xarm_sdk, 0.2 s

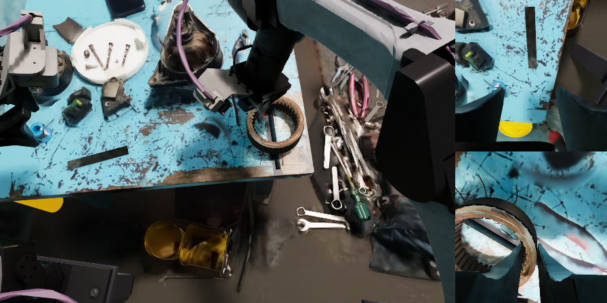R 349 -3 33, -30 28 -91, 70 72 -1, 16. L 224 318 158, 13 -40 -91, -94 -34 1, 57. Camera 54 -17 562, 35 10 -93, 12 -99 -6
right.set_servo_cartesian([349.2, -2.8, 32.5, -179.2, -24.2, 135.4])
right.set_gripper_position(159)
left.set_servo_cartesian([224.4, 318.2, 158.4, 179.2, -24.6, -69.9])
left.set_gripper_position(555)

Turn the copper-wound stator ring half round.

right.set_servo_cartesian([346.4, -0.8, 30.5, -178.9, -24.8, 135.1])
right.set_gripper_position(0)
left.set_servo_cartesian([224.3, 318.3, 158.3, 179.2, -24.6, -69.9])
left.set_gripper_position(564)
